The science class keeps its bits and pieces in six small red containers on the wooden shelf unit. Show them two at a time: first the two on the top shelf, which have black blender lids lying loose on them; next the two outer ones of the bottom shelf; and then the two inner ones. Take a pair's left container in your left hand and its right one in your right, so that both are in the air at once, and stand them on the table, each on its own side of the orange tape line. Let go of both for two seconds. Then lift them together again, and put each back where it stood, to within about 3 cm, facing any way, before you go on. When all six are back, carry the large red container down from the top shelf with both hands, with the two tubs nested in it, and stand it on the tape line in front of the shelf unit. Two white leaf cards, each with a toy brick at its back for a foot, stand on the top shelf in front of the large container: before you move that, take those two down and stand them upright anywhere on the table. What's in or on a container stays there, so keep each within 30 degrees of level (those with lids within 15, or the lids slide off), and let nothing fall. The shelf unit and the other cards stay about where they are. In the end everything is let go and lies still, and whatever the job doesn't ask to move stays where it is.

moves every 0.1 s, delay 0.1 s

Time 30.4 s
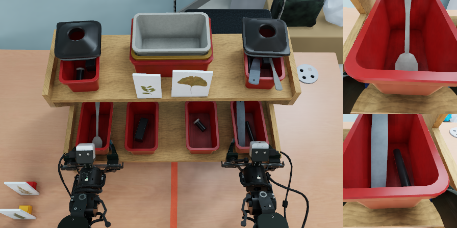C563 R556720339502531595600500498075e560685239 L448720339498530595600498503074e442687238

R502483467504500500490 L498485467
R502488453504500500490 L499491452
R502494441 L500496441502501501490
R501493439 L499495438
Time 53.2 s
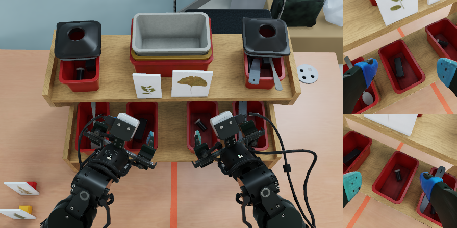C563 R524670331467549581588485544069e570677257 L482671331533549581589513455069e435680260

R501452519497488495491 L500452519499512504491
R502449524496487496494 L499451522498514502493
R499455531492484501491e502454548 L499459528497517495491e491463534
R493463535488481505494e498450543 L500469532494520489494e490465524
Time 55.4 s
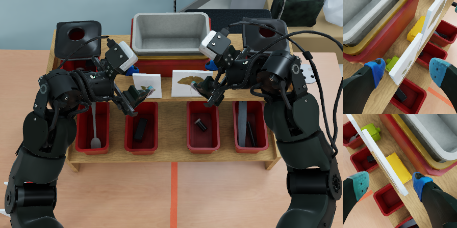C563 R516657350439568540555500583040e567651288 L488658350569556546556498417041e434659285

R499501496500499500460 L501500498500500500460
R498500494500499500472e508496496 L501500497500500500472
R499501492500499500487e510496495 L501500496500500500487e493497497
R501502493 L500501496e492497497
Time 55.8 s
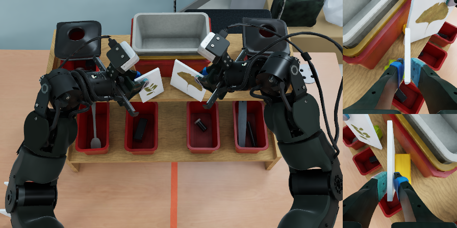C563 R516656349438567540555501584005e568650287 L489658349570555545556498417005e434659285

R500502493 L499502497
R498501494 L500500497
R499502496 L500501498
R499502497
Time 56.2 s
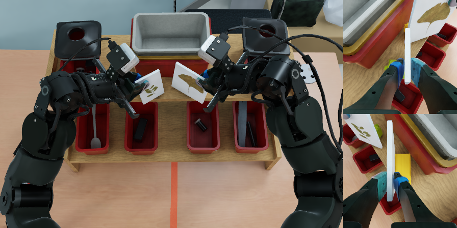C563 R516656348439568541555500584005e570650286 L489658348570555546556498417005e432658284

R499502498
R499501498
R499501498
R499501498
hold
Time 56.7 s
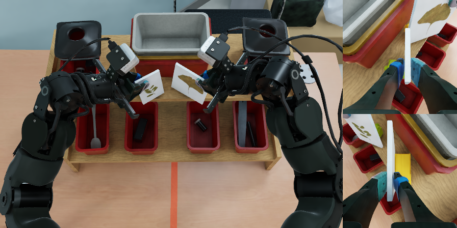C563 R516656347438568540555500584005e570650286 L489658348570555546556498417005e432658284

hold
hold
R500492499 L500492500
R501484499 L500484500
R501478493506497507496 L497478492504502494496
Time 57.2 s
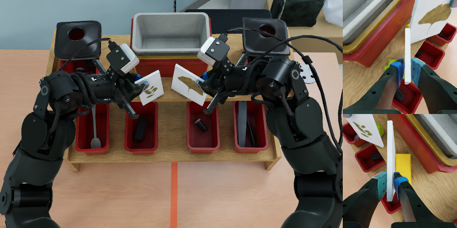C563 R516655346439569539554500584005e571651285 L489656348569556545556498417005e431659283

R502476486511494514496 L495477483507504489496
R506482476514491519496 L490483474508505485496
R505486471515488523496 L491486468509506483496
R511497465515491522496 L484497462509503484496
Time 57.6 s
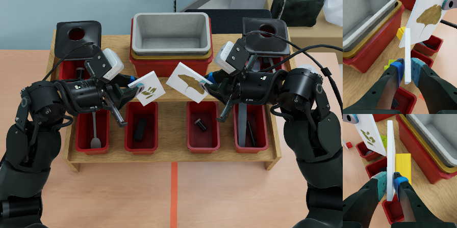C563 R517646339421546541545498589005e577654278 L487648340580539545550497413005e427660276

R515504462513495521496 L480504458509501485496
R524524462507504509496 L472524459505494495496e481515432
R530540464502513499496 L467538463501488503496e488509426
R531549466498517492496 L465547466498484509496
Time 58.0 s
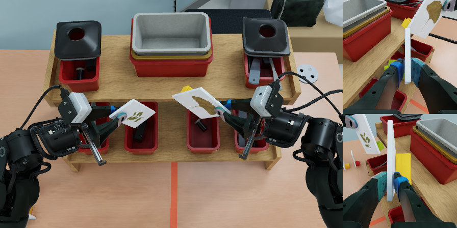C563 R525651326414521547546494588005e585661255 L477652325583522551553498415005e419667253

R532552467495519490496 L463551468497482511496
R536556467493521489496 L463552469495482510496
R538556467492523489496e481502432 L463551470494482509496e526501437
R536554468490522491496e478494440 L463548471494482509496e527493443
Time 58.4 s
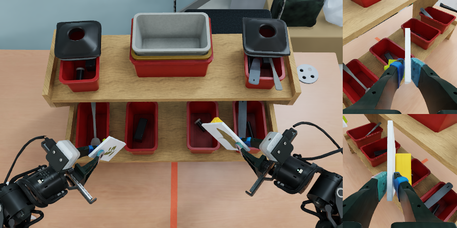C563 R539671314434536566567490573005e583663230 L462673313564536568572505430005e424671227

R533550469491520492496 L463550469492482508496
R532551471490521494496 L465551471492481506496
R530552472490521496496e477492468 L466553474493480504496e532494469
R527554474490521499496e482493477 L470556478493479501496e523492478
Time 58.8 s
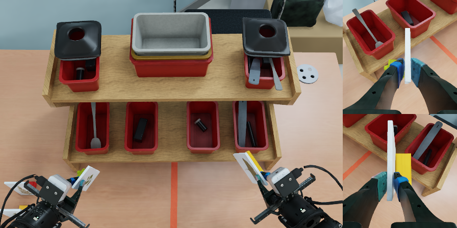C563 R554694302464552578587488548005e572663210 L446695301536549579588511453005e439671209

R526561473488522500496 L475561478492480499496
R522564477489523503496 L480564482494479495496
R518564479490523505496 L483565486495477493496e515510503
R515556484492521505496 L488558491497480493496e508511507
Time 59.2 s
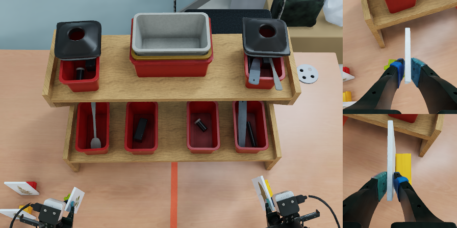C563 R563716293485563576597494524005e565664205 L437717295517554582597505477005e447671204

R512549487494518505496 L491552491497484495496
R506533494497509503496 L495536495499490496496
R502522499499503501496 L499524498499497498496
R500510502501501500538 L500511500500499499538
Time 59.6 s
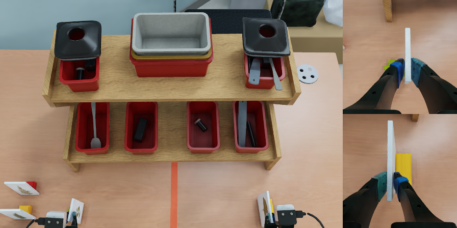C563 R567733289497568573600500504005e559670206 L434734292505556583600499495005e450675207

R499504501500500500538 L500504500500500500538
R499502500500500500527 L500501500500500500527
R500501501500500500508 L500502500500500500508
hold
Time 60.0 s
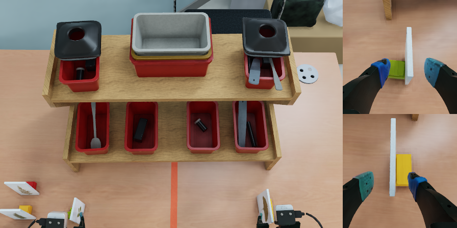C563 R567734289497568573600500504042e559671207 L434736292505555583600499495041e450676208

hold
hold
hold
hold
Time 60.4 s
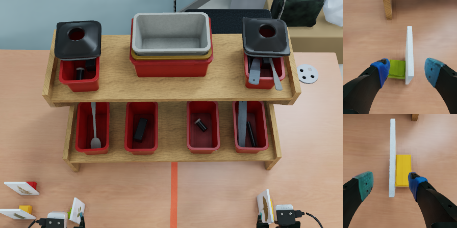C563 R567734289497568573600500504042e559671207 L433736292505556583600499495041e450676208

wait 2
R500492498 L500491499
R500483497 L500483497
R498465500503499500500 L501465499501501500500
R497452503504497500500 L502453500501502500500
R491445517510492500500 L508443515505507500500
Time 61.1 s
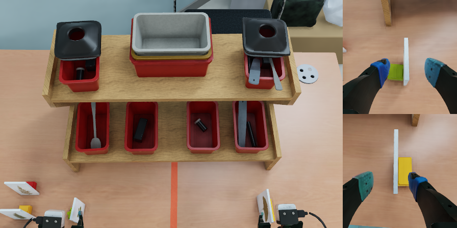C563 R567726289496567574600501504042e559668204 L434727292506555583600498494041e449673206

R485443530515489500500 L513442526506511500500e476490500
R478444534515487502500 L519442532507513500500e470494508
R475445535515487503500 L523444532507513500500
R471444534513487503500 L528445530507513498500
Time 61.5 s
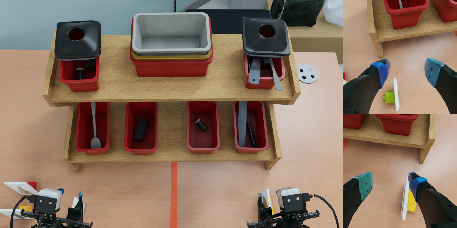C563 R559702301481551584598502521042e564666206 L442703303521548585597496478041e440670207

R468445531511486504500 L531443530508513497500
R465444530510486504500 L535445528508513496500
R465446528508487504500 L538446527507513496500
R464447527507487505500 L539449525506513496500
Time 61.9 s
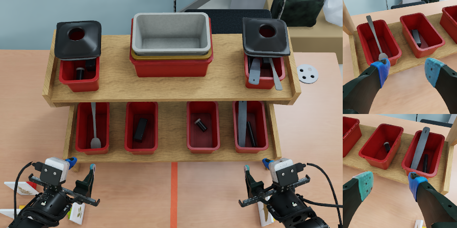C563 R548684312465541584593506536042e571669216 L453684314536540584593493463041e432673217

R465449526506488505500 L538450524506512495500
R469452528506492504500 L533454526505508495500
R472454530505496504500 L530456528504504495500
R477456535503502505500 L525457533502498495500
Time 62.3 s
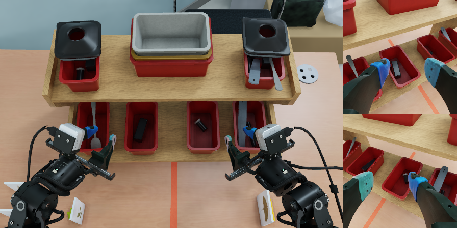C563 R534665323451532581587510548042e579671236 L468664325550531581587488452041e424674239

R483457539502507505500 L521459538500494495500e502490568
R489458546500514506500 L515460544500486494500e513487570
R493460551499519507500 L510462549499479494500
R494466556496520506500 L510468553495480494500
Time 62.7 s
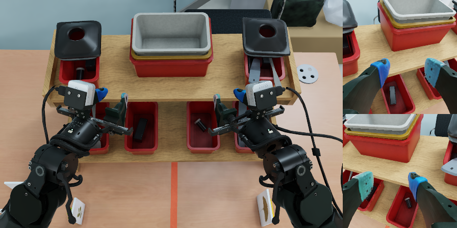C563 R529649340463529588593518533042e576669263 L473649342537528589593481467041e426670265

R495473560493520504500 L509473558492481496500
R496488559487514501500 L506489558487486499500e544471550
R497500556483508499500e460467541 L506501556483492501500e545470539
R500508550482504498500e462468531 L504512549480496501500
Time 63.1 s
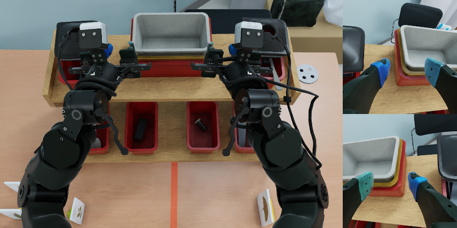C563 R527641364483540590597523508042e563658286 L476641365517538591597476493041e441659288

R498512543481501499500 L501512543481498502500
R501510532485501499500 L501512531485499502500
R502507522489501499500 L502510522489499501500
R500504511494501499500 L502505511494500500500
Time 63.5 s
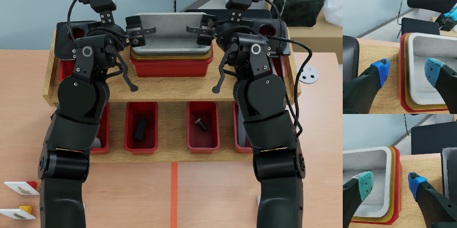C563 R527645380486559580598521501042e550646296 L476646380512559580597478501041e452646296

R501501504 L502502502
hold
L502501499
L502500499
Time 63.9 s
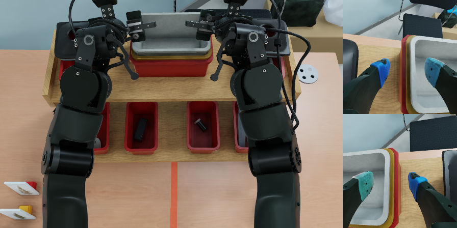C563 R527646381487562577598521499042e548642297 L476646382512561578597478502041e454643297

L502501499
L502500500
hold
R499505503 L503505503
R498510506 L503511506
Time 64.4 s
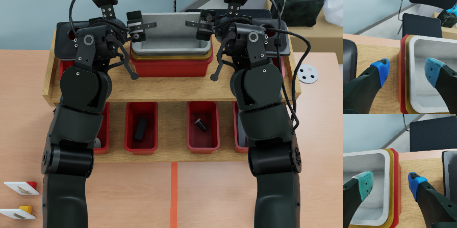C563 R527646382488562578598521499042e547642297 L477647382513561578597478502041e455643298

R497517508 L504517509
R497520510 L504520510
R496523510 L505524510
R497524510 L504523510
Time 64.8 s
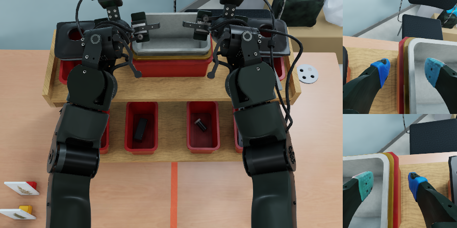C563 R525652386488561578598520500042e544642297 L478652387513560579598478501041e458643298

R497520508 L503521509
R498517507 L503517508
R499507504500500501460 L501510504499499500460
R500502501500500501460 L500502501500500500460
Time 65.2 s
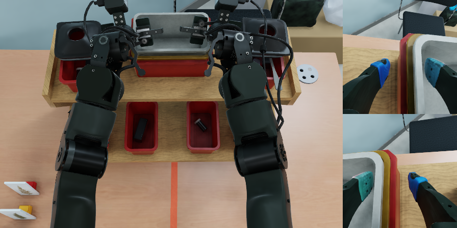C563 R524659389488562578598519500027e541641298 L480660389512562578598479502027e461643298

R500500500500500501473 L500498501500500499474
R500500500500500501481 L499499501500500499481
R500500500500500501481 L499498500500500499481
R500500500500500501481 L499498500500499499481
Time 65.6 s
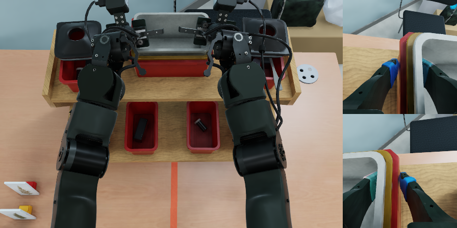C563 R524659389488562578598519501020e541641298 L480660389512562577598479501020e461642298

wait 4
R501494498 L500493499
R501487497 L500486497
R501480490502501501490 L500478491503500500490
R499473485505501501490 L499471486506500500490
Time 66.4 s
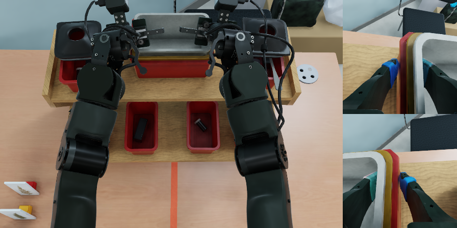C563 R524657388487563577598520501020e543642297 L480658388513564576598478502020e460643298

R499479476509500500490 L499479477510500500490
R498488469511500499490 L498490470512500501490
R498495460513500499490 L498495460514501501490
R497493454515500499490 L498493455516501501490
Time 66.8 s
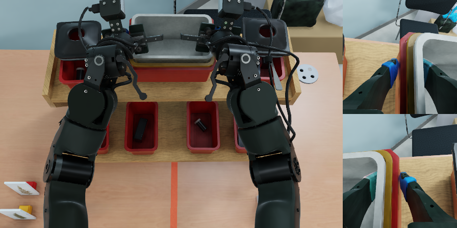C563 R524650375486551585598521503020e553654292 L480651375513551585597477499020e450655293

R498495445515500499490 L499495446515501501490
R498499438514500499490 L499500438514500501490
R498508435509500499490e510539463 L499510435509500501490e488539464
R498515434505500499490e501540460 L500516435505500501490e500541461
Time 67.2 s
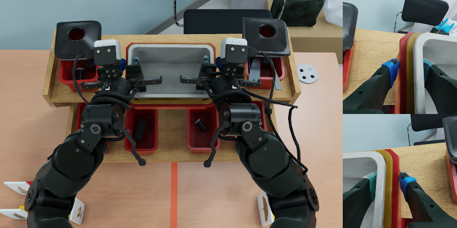C563 R523650355487538592598519506020e561666282 L479650355513538592597478495020e441667283

R499519443502500501490 L499519444502500500490
R498520450499500501490 L500521451500500500490
R498526467497500501490e491524465 L500526468497500500490e506524464
R498531482496500502490e487522465 L499531483496500500490
